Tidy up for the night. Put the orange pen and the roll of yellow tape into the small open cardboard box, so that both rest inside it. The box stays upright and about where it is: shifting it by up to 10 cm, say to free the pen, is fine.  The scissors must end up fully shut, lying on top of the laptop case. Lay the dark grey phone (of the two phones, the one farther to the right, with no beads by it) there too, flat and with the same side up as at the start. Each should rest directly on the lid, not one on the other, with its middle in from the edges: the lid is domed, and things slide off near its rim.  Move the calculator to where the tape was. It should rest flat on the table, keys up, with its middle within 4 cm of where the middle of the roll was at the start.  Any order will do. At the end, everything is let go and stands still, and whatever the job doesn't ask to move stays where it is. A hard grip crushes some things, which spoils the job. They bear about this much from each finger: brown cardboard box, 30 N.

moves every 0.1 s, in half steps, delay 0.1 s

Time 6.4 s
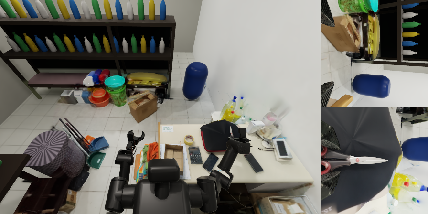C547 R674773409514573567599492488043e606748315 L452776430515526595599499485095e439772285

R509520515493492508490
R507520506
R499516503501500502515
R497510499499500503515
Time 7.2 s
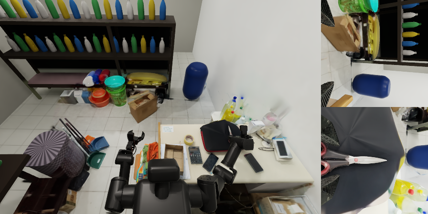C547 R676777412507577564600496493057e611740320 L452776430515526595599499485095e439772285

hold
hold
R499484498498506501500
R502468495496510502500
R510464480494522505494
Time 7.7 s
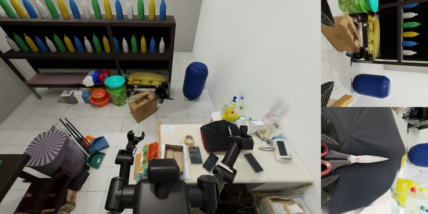C547 R676776411509578562599497490057e611740320 L452776430515526595599499485095e439772285

R523474456490536507494
R537482423492544506484
R550490395492548506487
R561502376491546504483
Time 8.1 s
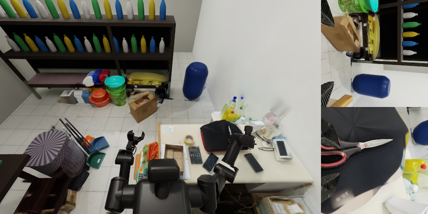C547 R681772399520582553593501463046e612738321 L452776430515526595599499485095e439772285

R563506375493540503488
R564512373496540500484e501518478
R563518375497540499489e490522489
R557530385502540504484
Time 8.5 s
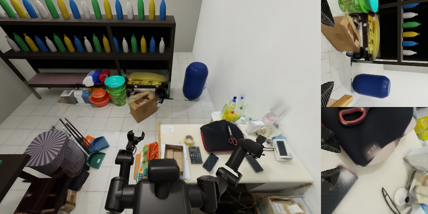C547 R695772373535584541577499436029e615740316 L452776430515526595599499485095e439772285

R562532383501544502488
R564534395502546499486
R558536416505546497491
R540532457508540498495e462478571
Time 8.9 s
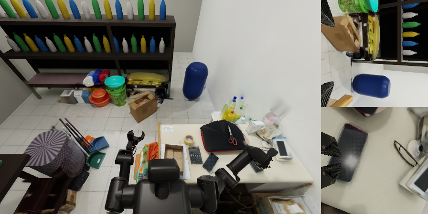C547 R709779349548584526553497415012e612741316 L452776430515526595599499485095e439772285

R525528488510534498500e461466578
R502520519512516501500
R492508517508504503500
R500498504
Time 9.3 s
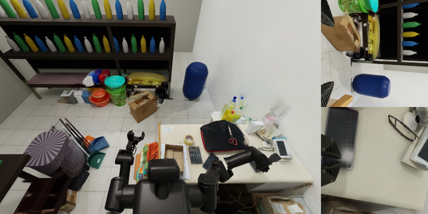C547 R714783345554582520536499407008e607738326 L452776430515526595599499485095e439772285

hold
hold
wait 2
R511506504
R520512506
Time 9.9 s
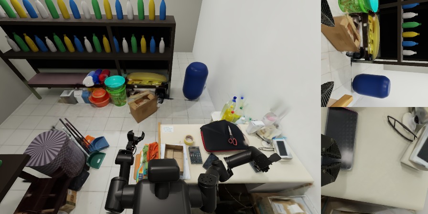C547 R715783345554582520536500407008e607737327 L452776430515526595599499485095e439772285

R523512507
R523510507
R521508508e512472512
R520510506e513470509
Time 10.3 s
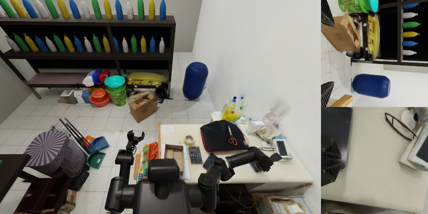C547 R719786346554582520536499407008e610734327 L452776430515526595599499485095e439772285

R519512513
R524512509
R526512508
R525512506
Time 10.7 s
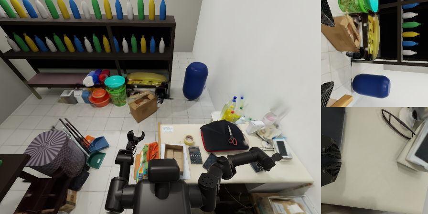C547 R724789348554582520536499407008e613729328 L452776430515526595599499485095e439772285

R523512507
R515506504
R512510503
R517516503
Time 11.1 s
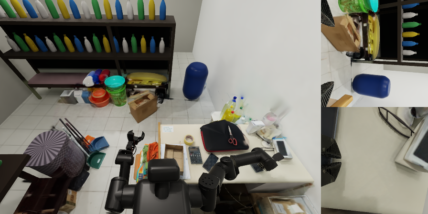C547 R728791350554582520536500407008e617725326 L452776430515526595599499485095e439772285

R517522503
R514516502
R501516497
R491516495
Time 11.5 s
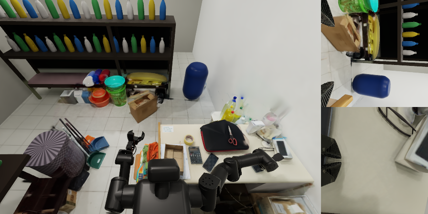C547 R731795351554582520536500407008e620723324 L452776430515526595599499485095e439772285

R481514493497500504500
R474510492497500508500
R475502490495500509500
R471502489494500511500
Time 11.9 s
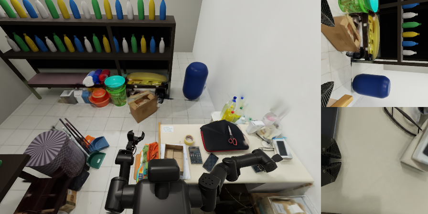C547 R727796349551584520535500406008e618725324 L452776430515526595599499485095e439772285

R467504491494500511500
R467506491494500511500
R465508492495500513500
R464508493497500512500
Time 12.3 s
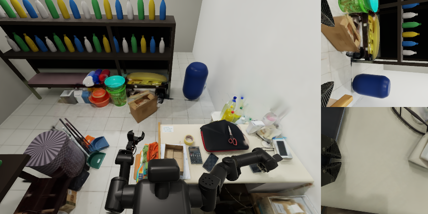C547 R723796347546587517535499406008e618724325 L452776430515526595599499485095e439772285

R473508495498500510500
R476510496495500509500
R471510494496500511500
R469510495496500511500
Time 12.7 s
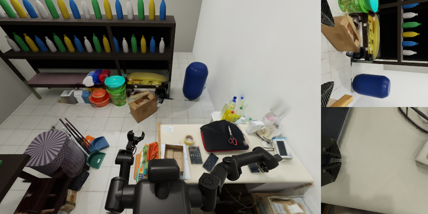C547 R719796346541590515535500406008e619723325 L452776430515526595599499485095e439772285

R471510496496500511500
R471512496496500511500
R473512495497500508500
R474510497497500508500
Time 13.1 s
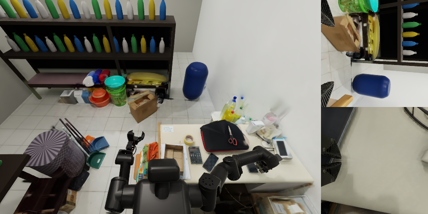C547 R716795345537592514535500406008e619721325 L452776430515526595599499485095e439772285

R479512499496500506500e497492508
R482492500498500505500
R485470505
R494474505
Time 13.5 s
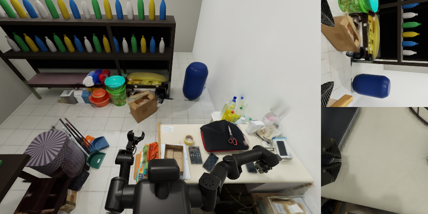C547 R713794344534593512535500406008e619720326 L452776430515526595599499485095e439772285

R503486501
hold
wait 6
R500492500501490502500
R498484501501480502500
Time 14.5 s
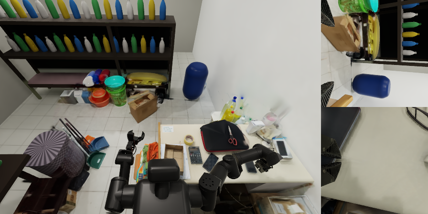C547 R712791345533593514536501407008e619720326 L452776430515526595599499485095e439772285

R497486493496468502515
R494492496496458502515
R490498493497450499532
R483498497499446498525
